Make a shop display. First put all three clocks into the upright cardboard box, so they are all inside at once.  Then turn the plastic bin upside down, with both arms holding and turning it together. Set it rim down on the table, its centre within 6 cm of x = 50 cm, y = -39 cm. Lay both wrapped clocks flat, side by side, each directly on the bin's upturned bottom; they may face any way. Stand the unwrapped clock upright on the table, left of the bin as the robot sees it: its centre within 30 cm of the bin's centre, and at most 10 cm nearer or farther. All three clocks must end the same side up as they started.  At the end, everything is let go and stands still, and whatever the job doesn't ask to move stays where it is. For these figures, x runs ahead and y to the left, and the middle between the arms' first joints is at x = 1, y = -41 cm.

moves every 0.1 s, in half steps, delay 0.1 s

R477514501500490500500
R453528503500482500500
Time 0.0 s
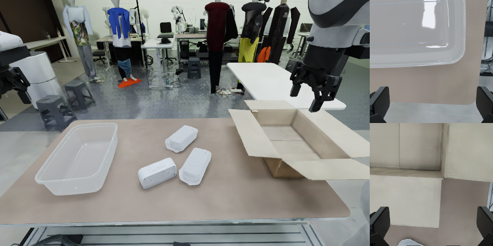C534 R587561363502600503508503400085e595479243 L385561355500600502504502400085e390479235

R414550507498466501500
R383572507498454501500
R355592508496444502500
R340604508496438500500
R335610511494434501500
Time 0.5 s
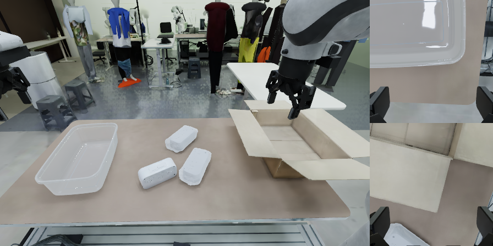C534 R568571364502600504533503406085e596476250 L385561355500600502504502400085e390479235

R333610512494432501500
R334610513494432501500
R333608516492432501500
R330606519492432501500
R327608523492434501500
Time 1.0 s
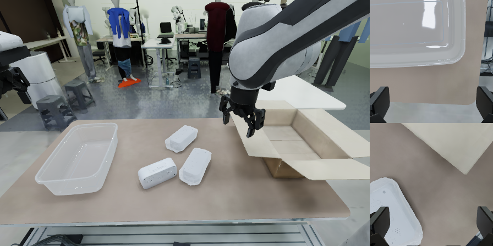C534 R538589364501600503569502427085e590472272 L385561355500600502504502400085e390479235

R336614523492436501500
R345618524494440501500
R390624522494456501500
R430628520496472500500
R466610517496484500500
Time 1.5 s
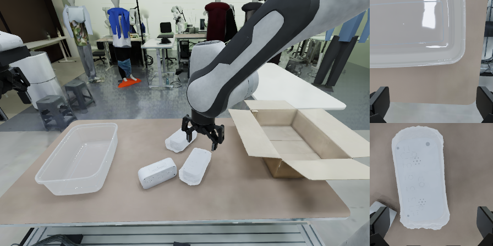C534 R513608366500600501588501453085e578474295 L385561355500600502504502400085e390479235

R486590513497492499500
R494554511
R497528512
R496510511
R498504510
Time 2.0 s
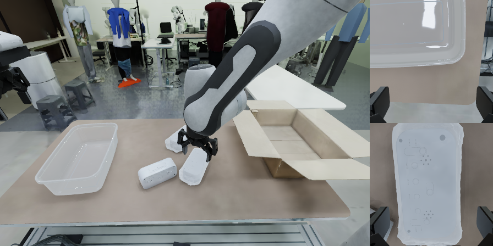C534 R512618367500600499590500456085e573478306 L385561355500600502504502400085e390479235

R499504507
R500506504
R500506504
R500506504
R500506504
R500506504
R500506504
R500506504
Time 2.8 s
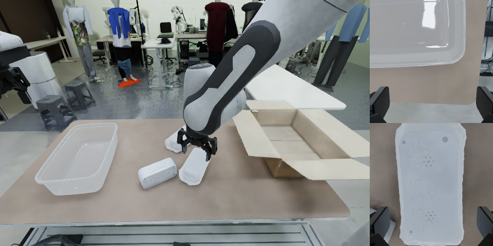C534 R512618367500600499590500456085e573478306 L385561355500600502504502400085e390479235

R499506503
R498506501
R497504499
hold
hold
